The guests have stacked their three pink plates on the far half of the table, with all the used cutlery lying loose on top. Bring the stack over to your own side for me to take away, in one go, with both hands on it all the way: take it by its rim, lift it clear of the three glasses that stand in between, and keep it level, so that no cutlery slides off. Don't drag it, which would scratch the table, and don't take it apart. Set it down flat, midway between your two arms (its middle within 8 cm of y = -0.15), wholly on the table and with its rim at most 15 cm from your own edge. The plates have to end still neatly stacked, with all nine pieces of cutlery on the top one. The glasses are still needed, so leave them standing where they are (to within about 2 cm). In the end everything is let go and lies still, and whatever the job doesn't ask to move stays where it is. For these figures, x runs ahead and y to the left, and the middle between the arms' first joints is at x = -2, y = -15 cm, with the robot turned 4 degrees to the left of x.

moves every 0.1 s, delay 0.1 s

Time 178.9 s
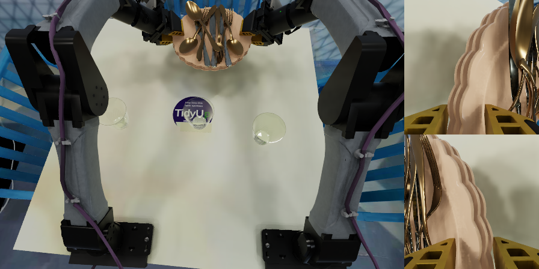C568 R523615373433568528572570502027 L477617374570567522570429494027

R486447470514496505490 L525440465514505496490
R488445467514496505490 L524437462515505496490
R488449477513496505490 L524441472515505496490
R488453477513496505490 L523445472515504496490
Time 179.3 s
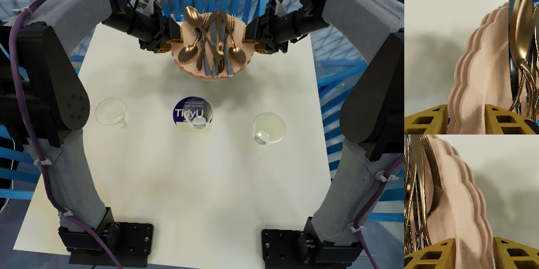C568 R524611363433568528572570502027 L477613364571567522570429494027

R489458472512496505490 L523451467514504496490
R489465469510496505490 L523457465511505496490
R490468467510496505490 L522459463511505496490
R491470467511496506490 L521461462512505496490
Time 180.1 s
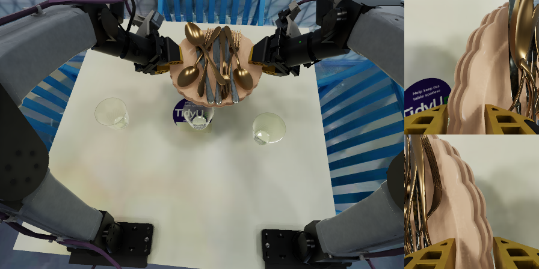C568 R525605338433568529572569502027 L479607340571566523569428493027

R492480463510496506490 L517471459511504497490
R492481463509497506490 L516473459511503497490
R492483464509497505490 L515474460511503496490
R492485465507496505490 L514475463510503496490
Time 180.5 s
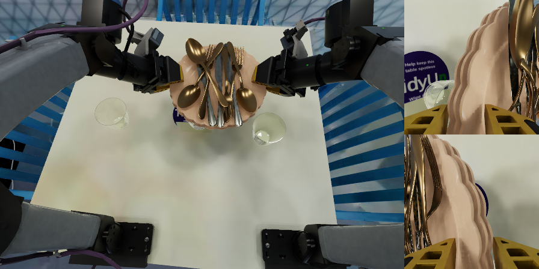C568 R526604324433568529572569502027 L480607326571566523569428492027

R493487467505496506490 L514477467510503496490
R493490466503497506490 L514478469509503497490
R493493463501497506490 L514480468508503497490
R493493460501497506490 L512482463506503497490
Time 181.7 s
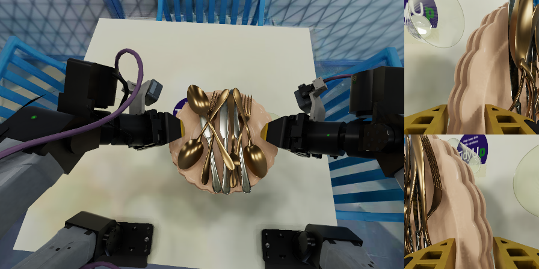C568 R528604292433568530572570502027 L482606293571567523570429491027

R495501457501497506490 L508493459505501496490
R495504460500497506490 L508495463504502496490
R495513470501497505490 L510500474507502494490
R495519477501498506490 L512502484510502493490
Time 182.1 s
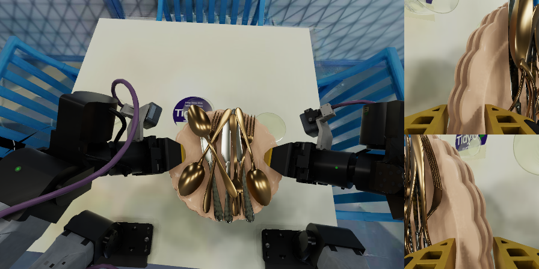C568 R528605278433567532572570504027 L483607280571566524570429490027

R495527489504498505490 L512510492511502492490
R496529499507498504490 L513513499512503492490
R496532506507498504490 L513516505512503492490
R496533509507498505490 L514517510512503492490
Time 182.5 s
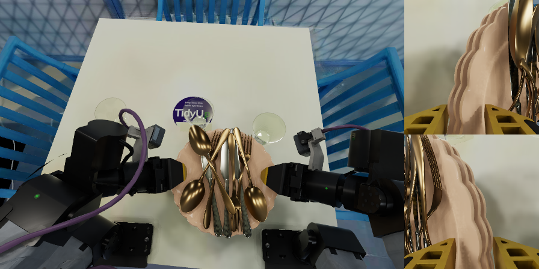C568 R528614272433568530572570502027 L483617274571567523570429491027

R496522511507498505490 L514506512513503492490
R496519512508498505490 L514502512513503492490
R496517512508498505490 L514500513514503492490
R496519510507499505490 L514501511513503492490
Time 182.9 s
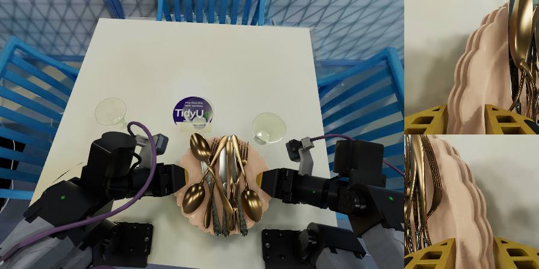C568 R528626272433568530572570503027 L483629274571567524570429492027

R496516507506499505490 L513499510512504492490
R496511508506499505490 L513494510512504492490
R496507508506499505490 L513491511512504492490
R495505507506499505490 L513489510512504492490
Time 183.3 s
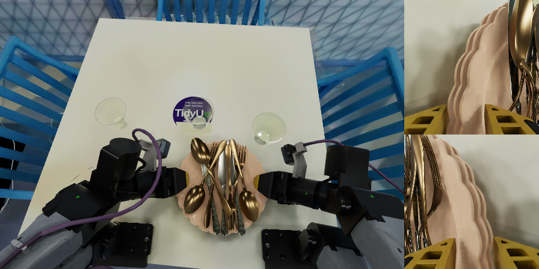C568 R528633272433568530571570503027 L483635273570567523570429492027

R495504506505499505490 L513489509511504492490
R495501506505499505490 L513486509511504492490
R495501505504499505490 L512486508511504492490
R495502504504499505490 L512487508510504493490
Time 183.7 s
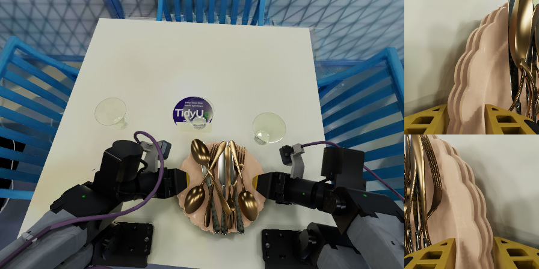C568 R528636273433567530571570503027 L483638274570567524570429492027

R495503502503499505490 L511489506509504493490
R495501502503499505490 L511487506509504493490
R495499503503499505490 L512484506509504493490
R495498502503499505490 L512484506509504493490
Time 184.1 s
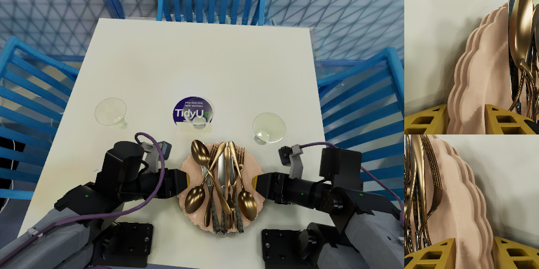C568 R528637273433567530571570503027 L483640274570567524570429492027

R495497502503499505490 L511484506509504493490
R495497502503499505490 L511484506509504493490
R495497501503499505490 L511484505509504493490
R495497501502499505490 L511484505509504493490
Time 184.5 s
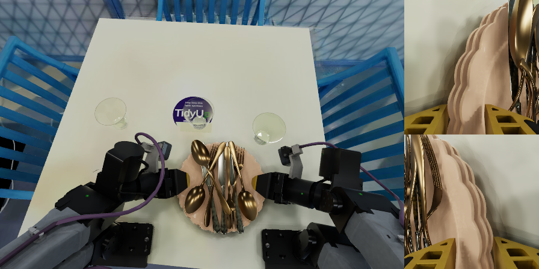C568 R528638273432567530571570503027 L483640274570567524570429492027

R495497501502499505490 L511483505508504493490
R499503500500501502490 L505492503504502498490
R503509499497503499490 L499501501501500503490
R503508499497503499514 L499500501501501503514
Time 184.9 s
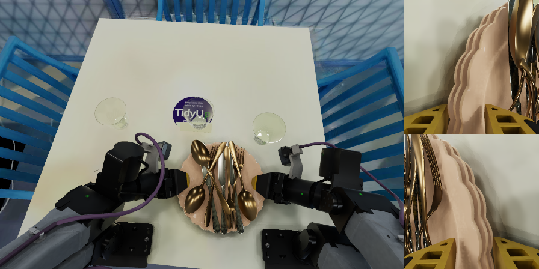C568 R528638273432567530571570504027 L483640274570567524570429492027

R503507500498502499511 L500498502502501502512
R503506501499502499507 L500496504503501501508
R503507500 L498500502503500502500
R503506500 L498500503503499502500
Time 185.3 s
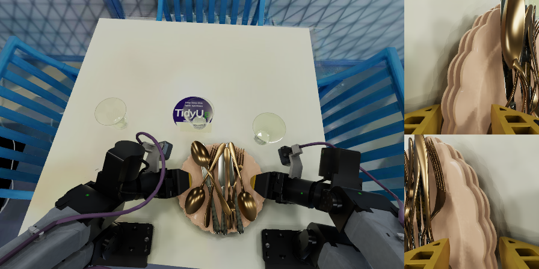C568 R528638273432567530571570503038 L483639273571567523570429491038

R503506499 L498500503503499502500
R508504499499502499504 L492498504502499502505
R513502500 L487497504502499502505
R521496500499500499507 L478493505501499503507
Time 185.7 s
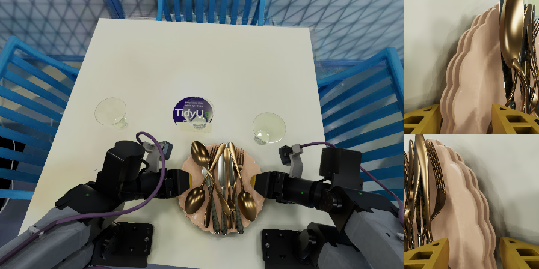C568 R529638274433567531571570503040 L483639274571566523570429491040

R524491499499498499505 L472491502500500503505
R526479496499495500507 L470479500499502502507
R524470492499493501500 L472467497500505500500
R517461488498493502506 L480455494500507499506
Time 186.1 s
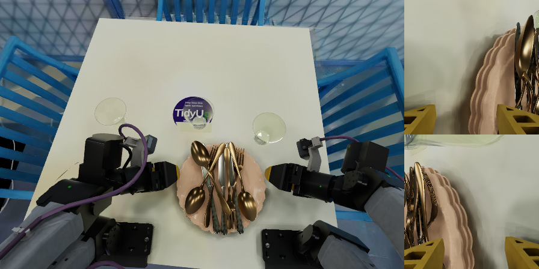C568 R539633278436568535573569499049 L473636278567569527572431497049

R508457484497493503500 L486451488500509499500
R499462480494493504500 L494457483498509498500
R495467480493495505500 L497462481497507498500
R493480481493496504500 L501477482496505498500
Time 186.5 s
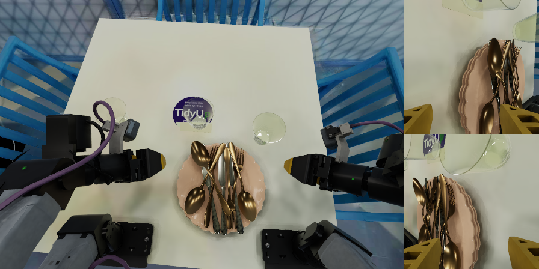C568 R546620279435568535573568505053 L467622281567569527573432492054

R493491483493498504500 L502487484497504498500
R493498485494498503500 L503493487498502498500
R496500488495499502500 L502494491
R497501490496499501500 L502493494
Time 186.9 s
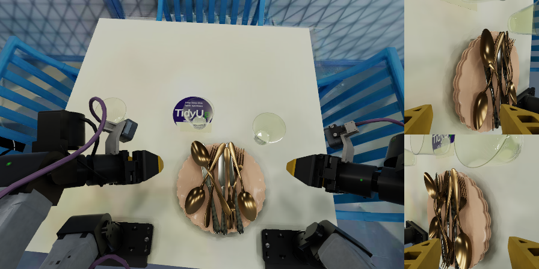C568 R545616277433567532572569504053 L467619278568570523573432492054

R498501491496499501500 L502493495
R498501492496499501500 L502493495
R498501492496499501500 L502492495
R498501492496499501500 L502492495
R498501492496499501500 L502493495
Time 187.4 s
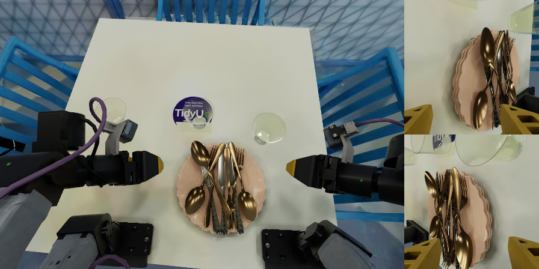C568 R544616277433567532572570505053 L467619278568570523573432492054

R498501492496499501500 L502493496
R499502493497500501500 L502493496
R500502495 L502493496
R500502496 L502493496
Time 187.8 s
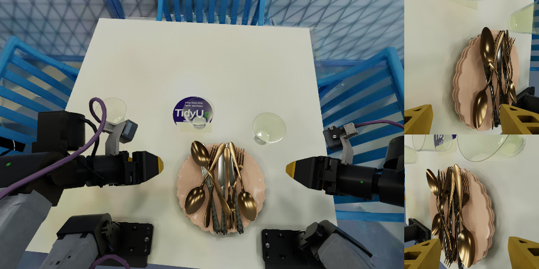C568 R544615276432566531571571504053 L467619278568570523573432492054

R500502497 L502493496
R500503497 L502493497
R500503497 L501495498
R500503497 L500497499
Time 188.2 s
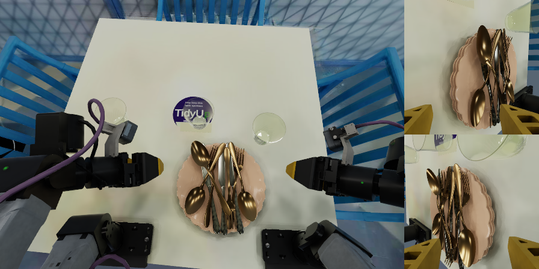C568 R544615275432566531571571504053 L467618277569569523572431492054

R500503497 L500497500
R500503497 L500497501
R500503497 L500497501
R500503497 L500497501
R500502498 L500497501
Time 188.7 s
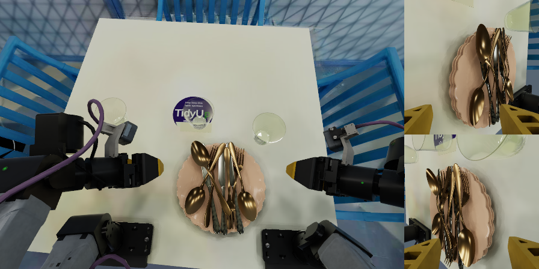C568 R544615275432567531571571503053 L467618276569569522571431492054

R500502498 L500497501
R499502498 L500497501
R499502498 L500498501
R499502498
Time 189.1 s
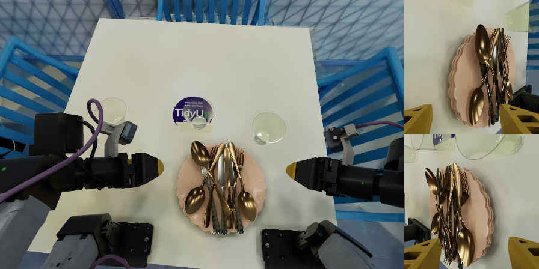C568 R544615275432567531571570503053 L467618276569568523571430492054

R499502498
R499502498
R499502499
R499502499
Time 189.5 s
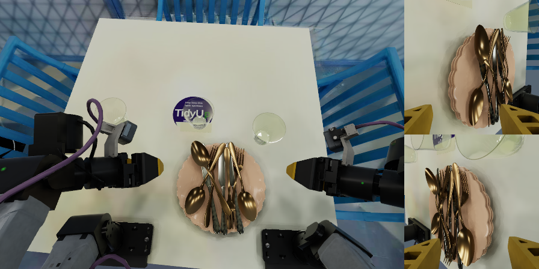C568 R544615275432567531571570503053 L467617276569568523571430492054

R499501499
R499501499
R499501499
R499502499
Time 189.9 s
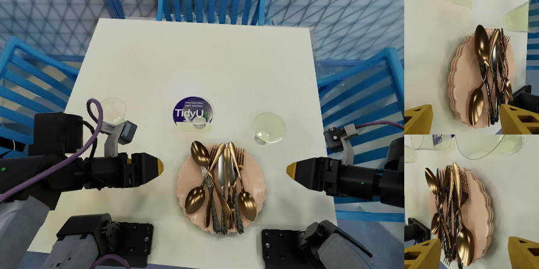C568 R544615275432567531571570503053 L467617276569568523571430492054

R499502499
R499501499
R499501499
R499501499
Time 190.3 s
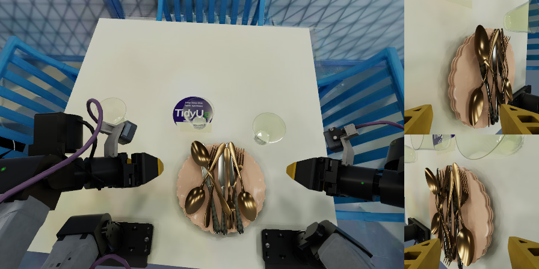C568 R544615275432567531571570503053 L467617276569568523571430492054

done
